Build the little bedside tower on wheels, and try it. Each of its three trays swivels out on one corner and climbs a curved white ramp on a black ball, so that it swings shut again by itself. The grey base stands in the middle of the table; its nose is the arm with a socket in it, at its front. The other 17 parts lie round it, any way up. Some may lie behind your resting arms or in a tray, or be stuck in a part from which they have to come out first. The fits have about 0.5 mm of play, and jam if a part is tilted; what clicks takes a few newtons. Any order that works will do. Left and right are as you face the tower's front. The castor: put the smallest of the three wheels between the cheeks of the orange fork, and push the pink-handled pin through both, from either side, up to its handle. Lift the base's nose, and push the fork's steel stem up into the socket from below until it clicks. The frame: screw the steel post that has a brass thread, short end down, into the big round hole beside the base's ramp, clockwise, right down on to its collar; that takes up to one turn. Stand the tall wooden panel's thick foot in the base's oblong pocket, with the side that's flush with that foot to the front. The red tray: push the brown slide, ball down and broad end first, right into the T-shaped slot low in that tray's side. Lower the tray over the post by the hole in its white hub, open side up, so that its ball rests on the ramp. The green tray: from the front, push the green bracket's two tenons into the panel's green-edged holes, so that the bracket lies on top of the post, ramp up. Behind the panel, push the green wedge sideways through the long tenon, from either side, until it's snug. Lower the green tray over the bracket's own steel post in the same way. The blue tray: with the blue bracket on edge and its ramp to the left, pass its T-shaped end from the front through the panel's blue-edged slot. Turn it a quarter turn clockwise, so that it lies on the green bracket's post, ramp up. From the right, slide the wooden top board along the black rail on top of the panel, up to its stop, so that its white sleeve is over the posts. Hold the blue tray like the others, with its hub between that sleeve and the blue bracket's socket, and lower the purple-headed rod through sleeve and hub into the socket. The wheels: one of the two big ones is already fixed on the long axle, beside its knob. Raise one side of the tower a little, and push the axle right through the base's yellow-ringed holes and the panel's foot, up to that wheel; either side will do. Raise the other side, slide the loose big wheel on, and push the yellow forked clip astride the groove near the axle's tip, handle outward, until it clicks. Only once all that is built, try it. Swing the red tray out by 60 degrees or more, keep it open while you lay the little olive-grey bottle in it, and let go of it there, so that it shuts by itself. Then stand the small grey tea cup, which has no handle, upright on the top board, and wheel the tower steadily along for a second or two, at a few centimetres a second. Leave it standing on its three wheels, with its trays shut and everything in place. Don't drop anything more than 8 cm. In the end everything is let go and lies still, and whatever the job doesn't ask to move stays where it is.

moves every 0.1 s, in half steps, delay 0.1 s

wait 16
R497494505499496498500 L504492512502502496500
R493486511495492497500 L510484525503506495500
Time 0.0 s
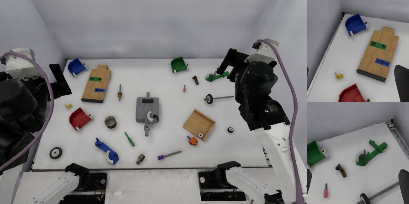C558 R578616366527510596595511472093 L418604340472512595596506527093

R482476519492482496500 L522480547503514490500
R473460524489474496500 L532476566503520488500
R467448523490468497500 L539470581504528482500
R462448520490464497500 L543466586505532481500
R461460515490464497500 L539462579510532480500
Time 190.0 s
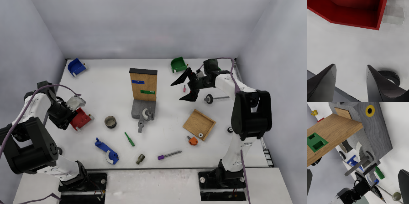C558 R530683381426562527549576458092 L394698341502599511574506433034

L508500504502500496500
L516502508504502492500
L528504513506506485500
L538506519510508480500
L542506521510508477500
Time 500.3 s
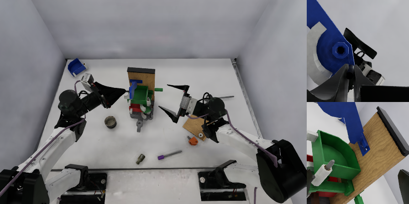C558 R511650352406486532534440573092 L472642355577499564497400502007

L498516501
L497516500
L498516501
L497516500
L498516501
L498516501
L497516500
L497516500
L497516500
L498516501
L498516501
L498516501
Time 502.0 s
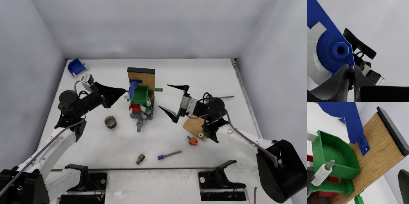C558 R511649352406486532534440573092 L472642355577498564496400502007

L497514500
L497514500
L500520500
L498524501
L498524501
L498520501
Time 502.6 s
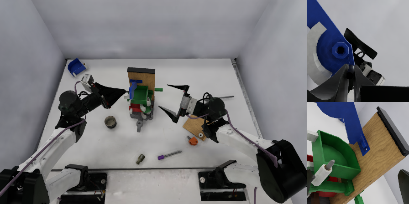C558 R511649352406486532534440573092 L472643355577498564496400502007

L500510500
L500502500
hold
hold
hold
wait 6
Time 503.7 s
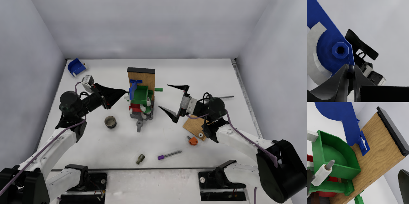C558 R511650352406486532534440573092 L472644355576499564496400504007

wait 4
L500496503
L501496507
L501496512
L504496518
L502496516
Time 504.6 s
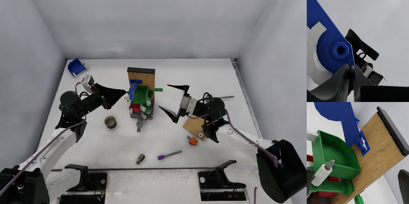C558 R511650352406486532534440573092 L472644355576500565496400505007

L501494514
L500494510
L500494510
L500494510
L500494510
L500494510
L500492510
L500492510
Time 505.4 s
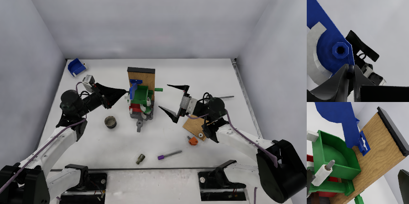C558 R511650352406486532534440573092 L472645356577501564496400506007

L499492508
L499492508506498501494
L499494508506498501494
L498492507506498501494
L498492507506498501494
L498492507506498501494
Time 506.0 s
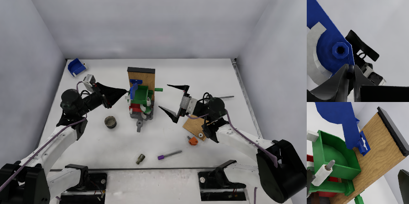C558 R511650352406486532534440573092 L473645356578501563496400507007

L498492507506498501494
L497494500
L498494491
L496496485503498500494
L497496487
L498500481
L498510478497500500494
L499518476494502502494
L499522476491502502494
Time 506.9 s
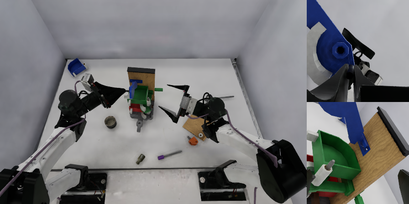C558 R511650352406486532534440573092 L472641355577498564495400503007

L500526480491502502494
L500530484491502502494
L503530488491502502494
L501528489491502502494
L501526489491502502494
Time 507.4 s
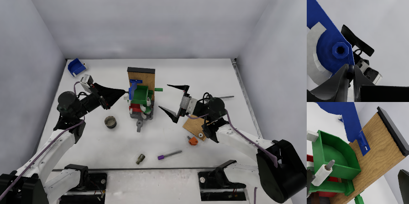C558 R511650352406486532534440573092 L472641353577498564495400503007

L500526490491502502494
L501524489493502501494
L501524489493502501494
L501524489493502501494
L501524489493502501494
L501524489493502501494
L501524489493502501494
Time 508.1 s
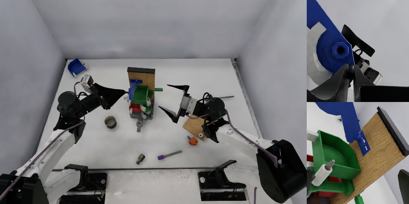C558 R511650352406486532534440573092 L472642353577499564495400504007

L501518492
L501510494
L500502497
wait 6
L501500504501500502494
L502498509504502502494
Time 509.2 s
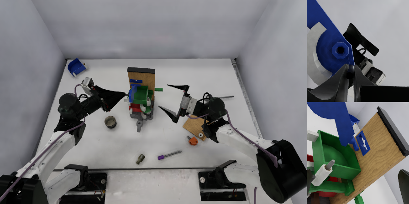C558 R511650352406486532534440573092 L472644352577501564496400506007

L501496514505502503494
L502494522508502504494
L504490518508502504494
L501482512512502503494
L501472507514502502494
L501470507516502500494
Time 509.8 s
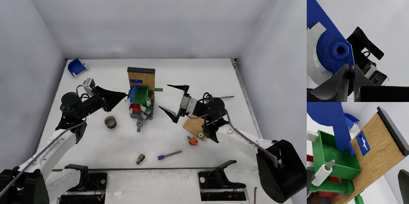C558 R511650352406486532534440573092 L472647354577504564496401510007

L501470507516502500494
L501470507516502500494
L501470507514502502494
L501470507514502502494
L501474507514502502494
L499478506511502501494
L501480504511502501494
L501480504511502501494
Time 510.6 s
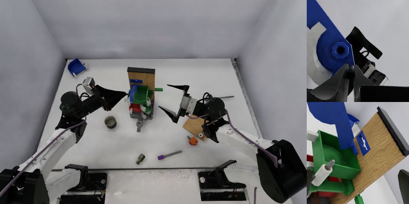C558 R511650352406486532534440573092 L472646354577503563497400508007

L499480506511502501494
L499480506511502501494
L499480506511502501494
L499480506511500501494
L499480506511500501494
L499480506511500501494
L498480507511500501494
L499474508511500501494
L499468511510500500494
L499468511508500501494
L499472511508500501494
L498488507506500501494
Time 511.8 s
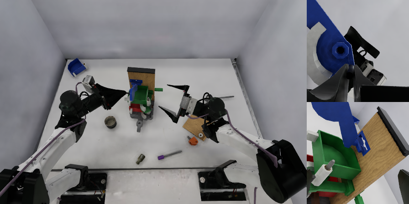C558 R511650352406486532534440573092 L472644354578501563496400506007

L498500504
L498504501
L498504501
L498504501
L498504501
L498504501
L498506501
L498506501
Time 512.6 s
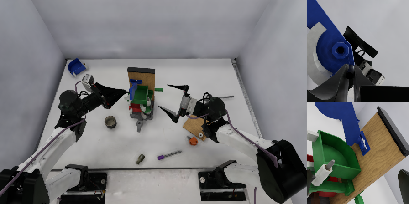C558 R511650352406486532534440573092 L472643354578500563496400504007

L498506501
hold
hold
L498504501
L498504501
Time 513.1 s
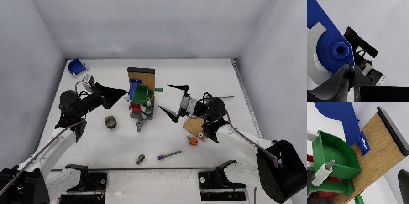C558 R511650352406486532534440573092 L472643355578499563496400504007

L498504501
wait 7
L498500501500498500494
L497500502500496497494
L497500502
L498498504
L497494505
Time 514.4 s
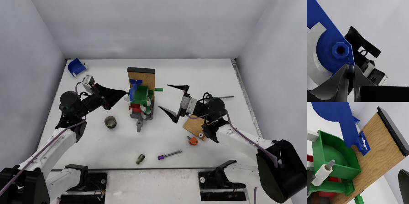C558 R511650352406486532534440573092 L472645354578500563497400504007

L497492505
L497494505
L497494505
L497494505
L498494504
L498494504
L498494504
L498494504
L498494504
L498494504
L500496503
L500496503
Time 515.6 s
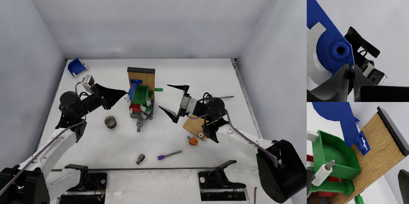C558 R511650352406486532534440573092 L472644354577499563496400503007

L500496503
L500496503
L500496503
hold
hold
hold
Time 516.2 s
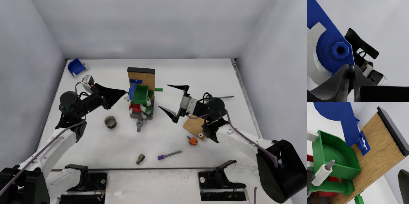C558 R511650352406486532534440573092 L472644355577499564496400503007

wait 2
L501496502
L501496502
L501496502
L501496502
L501496502
L501496502
L501494502
L501494502
L501494502
L500492500
L500492500
L500492500
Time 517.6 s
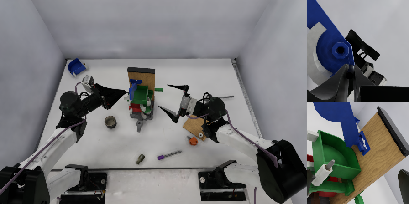C558 R511650352406486532534440573092 L472645355577500564496400504007

L502490499
L502492499
L500492500
L500492500
L502492499
L502492499
L500492500
L500492500
L502488499
L502486499
L502486499
L502486499
L502490499
L502494499
L500496500
hold
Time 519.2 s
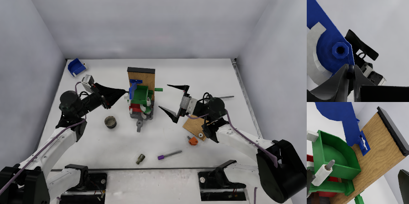C558 R511650352406486532534440573092 L472644355577499564496400504007

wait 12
L500498503
L501500507
L501500512
L501502514
L501500512
L499504508
L499506506
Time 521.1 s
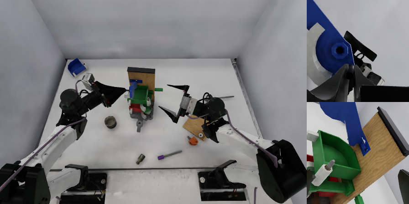C558 R511650352406486532534440573092 L472643357577498564495400503007

L499506506
L498506507
L498506507
L498506507
L499506506
L499506506
L499506506
L499508506
L499506506
L497508505
L497508505
L498508504
L498508504
L498508504
L498508504
L498508504
L498508504
L498510507
L496514508
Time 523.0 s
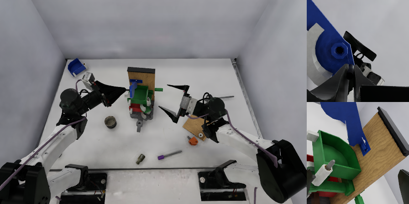C558 R511650352406486532534440573092 L472643357577498563495400502007

L496514508
L497512505
L497508502494496499494
L497506500494496499494
L497506500494496499494
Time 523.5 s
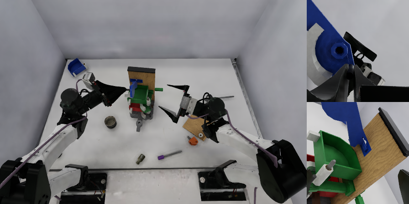C558 R511650352406486532534440573092 L473643357578497563495400501007

L496506501494496499494
L496506501494496499494
L497506500494496499494
L496506501494496499494
L496506501494496499494
L496506501494496499494
L497506500494496499494
L496506501494496499494
L497506500496496501494
L496506501494496499494
L497506500494496499494
L497506500494496499494
L496506501496496501494
L496506501494496499494
L496506501494496499494
L497506500496496501494
L497506500494496499494
L496508501494496499494
L494510502494496499494
L494512502494496499494
L494512502496496501494
L496508501496496501494
L497506500494496499494
L497506500494496499494
L497506500494496499494
L496506501494496499494
L496506501494496499494
L496506501
L497506500
L497506500
L497506500
L497508500
L497508500
L497508500
L497508500
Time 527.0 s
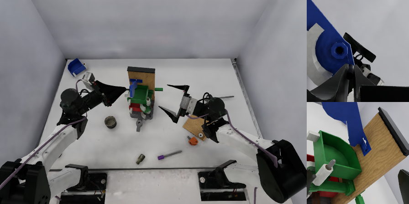C558 R511650352406486532534440573092 L472643357577497564495400502007

L498508501
L498508501
L498508501
L498508501
L498508501
L498508501
L494510502503504500494
L490512503508510501494
L492510503506510501494
L494506505503506500494
L500504503501500502494
L504504502501496502494
L503508500504496502494
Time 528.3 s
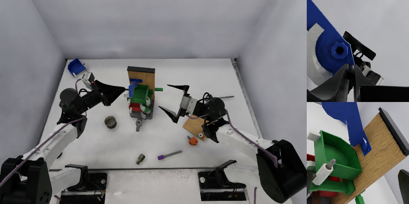C558 R511650352406486532534440573092 L472643358578496562494400501007

L504510499506496501494
L498510501508498501494
L497510502508504501494
L495506507504506502494
L495504509501508502494
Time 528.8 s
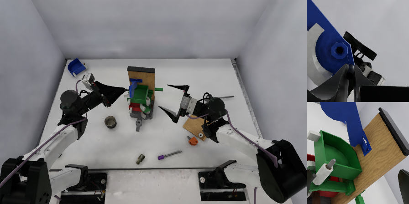C558 R511650352406486532534440573092 L472643357578495563494400500007

L498502507498504501494
L501500507497500502494
L501502507
L501502507500500503494
L501502507
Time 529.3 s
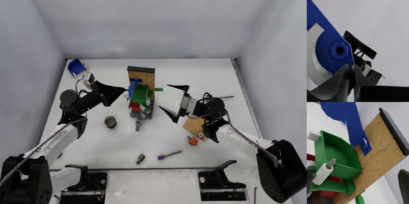C558 R511650352406486532534440573092 L471643357579495562494400499007

L501504507
L501502507
L502502506
L501502507
L502502506
L501502507
L501502507
L501502507
L502502506
L501502507
L501502507
L501502507
L501502507
L498504507
L498504507
L498504507
L497504505
L497504505
L497504505
L498504504
L498504504
L498504504
L498504504
L498504504
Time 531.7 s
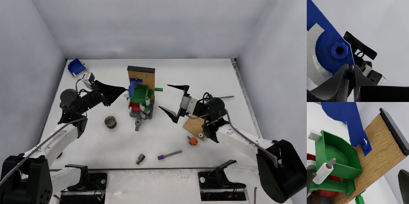C558 R511650352406486532534440573092 L472643358579495562494400499007

L498504504
L497504502
L497504502
L497502502
L497504502
L496504501
L494504502
L494504502
L494504502
L494504502
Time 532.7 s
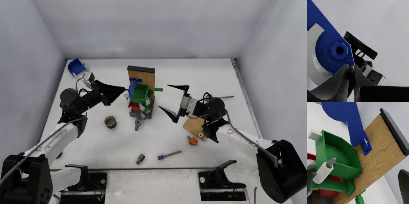C558 R511650352406486532534440573092 L471643358579495561495400499007

L496504501
L496502501
L496504501
L497504502
L497502502
L497502502
L497502502
L497502502
L497502502
L498502501
L498502501
L497502492
L496502485
L495500481
L496500475
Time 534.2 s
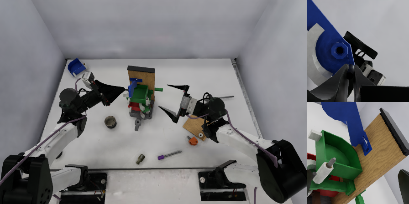C558 R511650352406486532534440573092 L471644358579495561495400499007

L498500471
L501500466
L506498465503506500494
L507498467504508499494
L511490469507510499494
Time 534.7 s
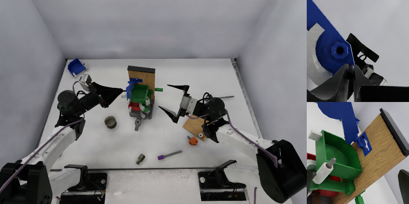C558 R511650352406486532534440573092 L469645357576499565496400503007

L512486467510512497494
L514482469512512499494
L514480469513512497494
L515480468513512497494
L515480468513512497494
L515480468513512497494
L515480468513512497494
L515480468513512497494
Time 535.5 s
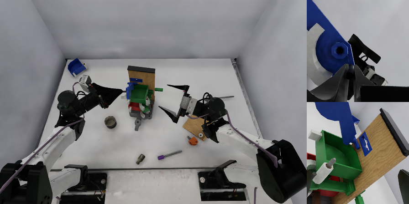C558 R511650352406486532534440573092 L468646357576500565496400504007

L513480472512512499494
L513478477510510497494
L509480483509508498494
L509484485506508498494
L510488487506508498494
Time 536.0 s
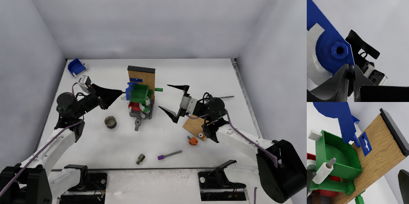C558 R511650352406486532534440573092 L468645355576498564496400501007

L509488488504508499494
L509490488504506499494
L509490488503506498494
L509490488503506498494
L508490491503506498494
L508490491503506498494
L508490491503506498494
L508490491503506498494
L508490491503506498494
L508492491503506498494
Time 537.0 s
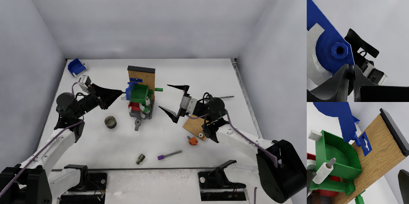C558 R511650352406486532534440573092 L469644355577497564496400500007

L507494492
L503498495
hold
hold
hold
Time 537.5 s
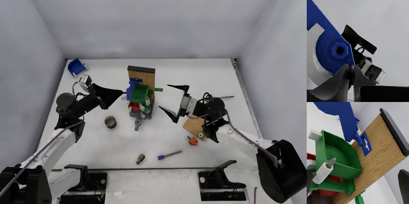C558 R511650352406486532534440573092 L469643354578495562495400499007

hold
L502502506498504501494
L504502512
L504500512498506501494
L505496519501506502494
L505488519504508502494
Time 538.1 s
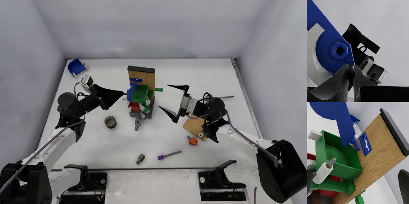C558 R511650352406486532534440573092 L470646354579497561495400502007

L503480520506506501494
L502476516507504499494
L500476510508502501494
L500476510508502501494
L500478510506500501494
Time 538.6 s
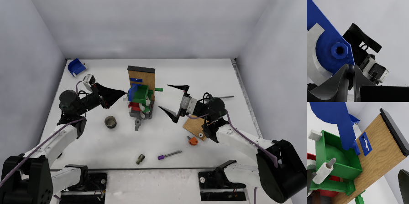C558 R511650352406486532534440573092 L471646355582498558495400503007

L500480510
L499482511
L499482511
L499482511
L499482511
L499482511
L499482511
L497484510
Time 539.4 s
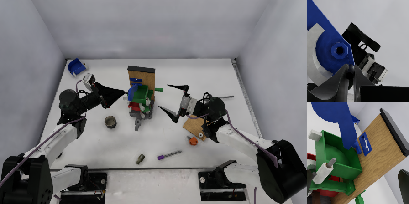C558 R511650352406486532534440573092 L471645356582497557495400501007

L499490508
L499492508
L499492508
L499492508
L499492508
L499492508
L499494506
L498498504
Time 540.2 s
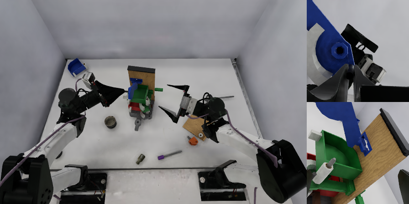C558 R511650352406486532534440573092 L471644356582496557495400500007

hold
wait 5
L498504501
hold
hold
hold
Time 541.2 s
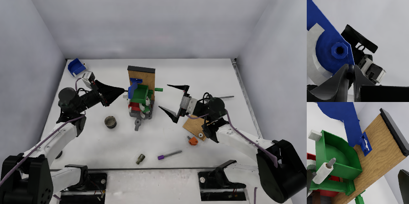C558 R511650352406486532534440573092 L471643357582496557495400500007

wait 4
L497500502
L494500505502496499494
L494500505
L495500504
L498500504
hold
hold
